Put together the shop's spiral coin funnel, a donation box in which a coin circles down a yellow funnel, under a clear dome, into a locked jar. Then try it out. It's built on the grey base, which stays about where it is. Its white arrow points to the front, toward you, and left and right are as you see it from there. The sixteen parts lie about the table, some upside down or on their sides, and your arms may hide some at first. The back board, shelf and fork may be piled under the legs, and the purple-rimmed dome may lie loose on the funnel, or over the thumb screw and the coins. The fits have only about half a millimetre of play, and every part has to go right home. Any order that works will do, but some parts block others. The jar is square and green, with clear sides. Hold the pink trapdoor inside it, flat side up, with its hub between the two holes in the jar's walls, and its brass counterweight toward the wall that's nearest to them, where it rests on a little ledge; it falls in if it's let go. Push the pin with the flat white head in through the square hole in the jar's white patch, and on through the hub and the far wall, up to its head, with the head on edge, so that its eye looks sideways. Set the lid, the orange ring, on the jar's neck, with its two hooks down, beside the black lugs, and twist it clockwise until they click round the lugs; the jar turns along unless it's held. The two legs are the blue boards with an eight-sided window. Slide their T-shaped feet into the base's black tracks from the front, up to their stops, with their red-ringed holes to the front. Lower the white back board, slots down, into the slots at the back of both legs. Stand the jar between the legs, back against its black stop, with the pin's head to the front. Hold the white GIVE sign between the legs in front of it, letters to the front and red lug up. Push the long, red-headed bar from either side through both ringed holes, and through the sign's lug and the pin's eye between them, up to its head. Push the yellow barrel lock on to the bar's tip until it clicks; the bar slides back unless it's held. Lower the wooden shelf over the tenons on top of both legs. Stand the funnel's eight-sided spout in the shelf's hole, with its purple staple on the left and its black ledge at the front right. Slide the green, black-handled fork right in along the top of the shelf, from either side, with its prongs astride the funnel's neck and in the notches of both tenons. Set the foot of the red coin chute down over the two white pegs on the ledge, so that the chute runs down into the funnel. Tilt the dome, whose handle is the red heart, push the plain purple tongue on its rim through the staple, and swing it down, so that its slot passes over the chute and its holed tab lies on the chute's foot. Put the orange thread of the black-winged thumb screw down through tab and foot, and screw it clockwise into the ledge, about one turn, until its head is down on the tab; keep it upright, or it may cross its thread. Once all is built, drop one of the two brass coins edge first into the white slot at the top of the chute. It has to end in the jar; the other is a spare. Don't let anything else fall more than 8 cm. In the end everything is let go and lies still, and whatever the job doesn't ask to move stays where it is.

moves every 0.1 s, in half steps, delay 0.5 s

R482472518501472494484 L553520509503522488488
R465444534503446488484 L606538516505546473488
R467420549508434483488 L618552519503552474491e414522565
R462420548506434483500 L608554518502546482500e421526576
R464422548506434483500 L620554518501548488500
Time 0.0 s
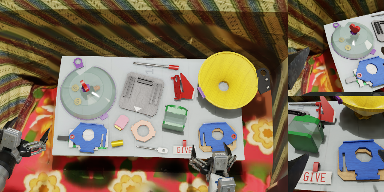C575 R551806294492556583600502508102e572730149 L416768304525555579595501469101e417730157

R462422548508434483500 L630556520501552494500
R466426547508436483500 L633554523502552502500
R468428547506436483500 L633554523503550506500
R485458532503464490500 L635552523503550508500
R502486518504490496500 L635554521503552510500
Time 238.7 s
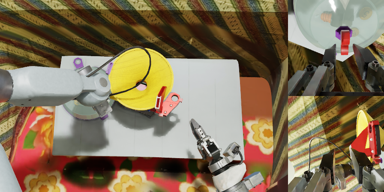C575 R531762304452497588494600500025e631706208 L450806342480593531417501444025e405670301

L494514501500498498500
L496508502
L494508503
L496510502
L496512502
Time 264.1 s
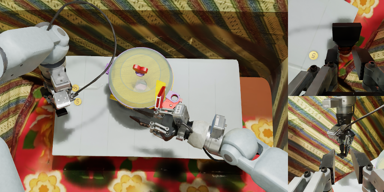C575 R487751305405508529530527591025e627716228 L432789317491593464414475456020e419642298

R444496501547474467500 L525416510489466511490
R444502501545472468500 L538442500492472501490
R442506500545470468500 L572490477498484478490
R442510506549470465500 L595524467504494461490
R442514506551470463500 L563520464501498474490
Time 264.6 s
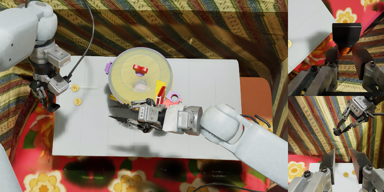C575 R473751306407533515507475596025e619721246 L428770315493585449445453430020e418637295

R442512504551470463500e425468594 L522506480499500492490
R464506499528482479500e453484553 L504500498e514494501
R488500497506496495500 Le514494503
R502504502
hold
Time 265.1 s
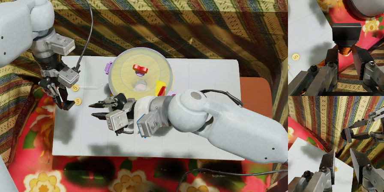C575 R459753308417555512471440574025e608718267 L443763312512583446452457423020e416635292

hold
hold
R496506500
R490508503
R490508503
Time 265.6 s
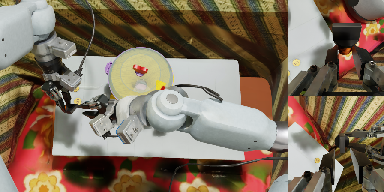C575 R454754309423563514456433559025e599715278 L444763311513583446451458423020e416634292

R490506503
R490508503498502502500
R490508503
R490510503
R488508503
R490506503
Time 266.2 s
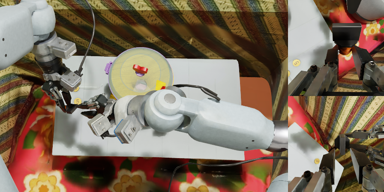C575 R453755309423563514456433560025e598715278 L444763311513583446451458423020e416634292

R490508503
R488508503
R492508501
R492508503
R488510503
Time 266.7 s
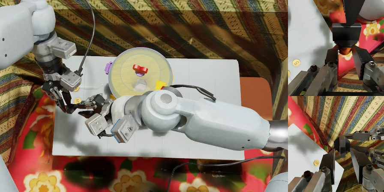C575 R450757310423562514457433561025e596717279 L444763311513583446451458423020e416634292

R490508503
R490508503
R488508503
R490506501
R496504500
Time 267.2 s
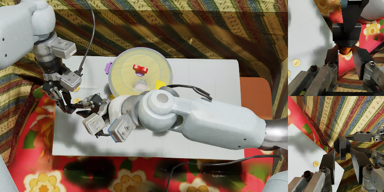C575 R448759310423562514457433561025e594718280 L444763311513583446451458423020e416634292

hold
hold
hold
hold
R500500500500500500475
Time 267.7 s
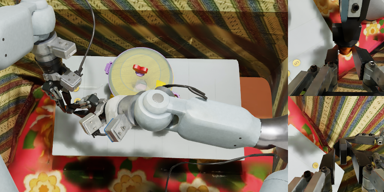C575 R446760311423562514457433561025e592719281 L444763311513583446451458423020e416634292

R500500500500500500475
R500500500500500500485
R500500500500500500492
R500500500500500500492
R500500500500500500492
L500500500500500500514
L500500500500500500513
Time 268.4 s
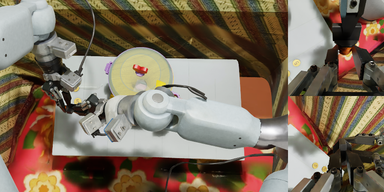C575 R446760311423562514457433561009e592719281 L444763311513583446451458423020e416634292

L500500500500500500511
hold
hold
hold
hold
hold
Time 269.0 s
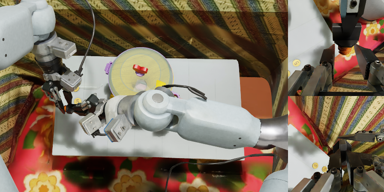C575 R446760311423562514457433561009e593718281 L444763311513583446451458423030e416634292

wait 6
L500498500
R542518496506490481492 L496472518e512488497
R584534494512480461492 L492446537500498500500e512484495
R612520493513470450492 L490490541495478490508
R615504485509464449492 L495546527488458481508
R631486483505456443492 L487596509482446478506
R645480478500448438492e495398529 L491608509482440476500
R640474490500450440492e484400526 L493618511488438483500
R628476490499452446492 L495620515493438491500
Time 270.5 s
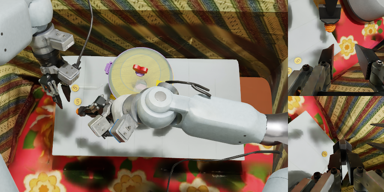C575 R458765309434575510439440552008e595710283 L444758315517582446453458422033e416635292

R617482503502450454492 L502618518500440500500
R608490514502450462492e486398505 L500624520505440510500
R592502535506448475492e501412494 L502622518511442515500e453540474
R584510556507446485492 L497626514518444520500e453540472
R555514549504462496492 L500580504515466511500
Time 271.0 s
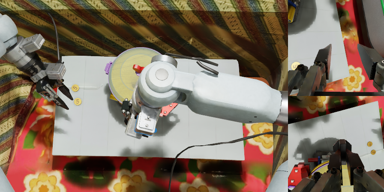C575 R492762303481598491403482516008e595686289 L443781320557570456487455412039e400657295

R530512539502476502492e515476487 L505534493510488499500
R517512531501480506492e511470489 L495520507514492499500
R524508536502480504492 L490524503514492501500
R523510534502480504492 L492524499512492501500
R519512532501480506492e362228465 L490524499512492501500
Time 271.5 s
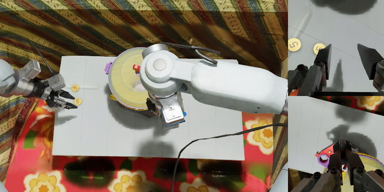C575 R515761310509599494405507469008e594669290 L440811329561579497538468413039e390669290

R539516546502468502492e327238460 L469526507534498497500
R562524562502460502492e356318466 L447530513556502493500
R567532554502460498492e400396480 L455528496532498495500e456548456
R558538535500462496492e435454494 L481516490e469526467
R535524513500480496492e472488503 L505494512
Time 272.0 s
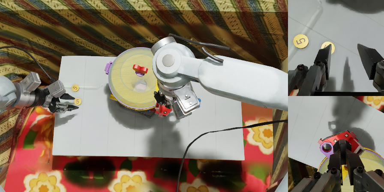C575 R516765318503600497412502452008e593659287 L439817331560579513545480413039e386673288

R510508501 L503498506
L498502496
hold
hold
hold
